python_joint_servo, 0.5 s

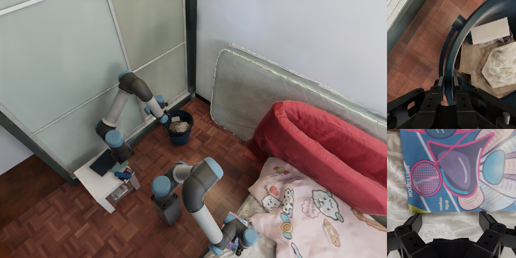R joints -270 -57 111 -144 -90 -192, 138 -808 416, 0 1 -100, 98 21 0, 85. L joints -180 -43 117 -166 -92 -40, 526 371 298, 3 -3 -100, 64 -77 5, 13. Camera -223 -742 1969, 42 40 -81, 69 -72 0
right.servo_j([-4.707, -0.986, 1.942, -2.520, -1.572, -3.349])
right.gripper.move(0.085)
left.servo_j([-3.146, -0.749, 2.046, -2.900, -1.604, -0.701])
left.gripper.move(0.013)

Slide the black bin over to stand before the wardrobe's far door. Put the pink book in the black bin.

right.servo_j([-4.746, -1.036, 2.039, -2.571, -1.571, -3.198])
left.servo_j([-3.030, -0.726, 2.010, -2.884, -1.608, -0.586])
left.gripper.move(0.000)
